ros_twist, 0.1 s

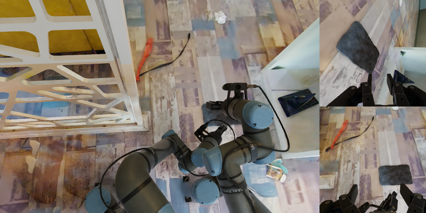R 370 -318 350, 46 -2 -89, -3 -100 1, 88. L 311 -402 104, 56 -61 -56, 38 -41 83, 34. Camera 103 -1 1144, 32 -6 -95, -7 -100 4

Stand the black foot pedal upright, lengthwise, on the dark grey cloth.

right_twist: {linear: {x: 0.000, y: 0.000, z: 0.000}, angular: {x: 0.00, y: 0.00, z: 0.00}}
right_gripper: {position: 0.088}
left_twist: {linear: {x: -0.121, y: 0.368, z: 0.045}, angular: {x: 0.26, y: 0.08, z: 0.15}}
left_gripper: {position: 0.035}
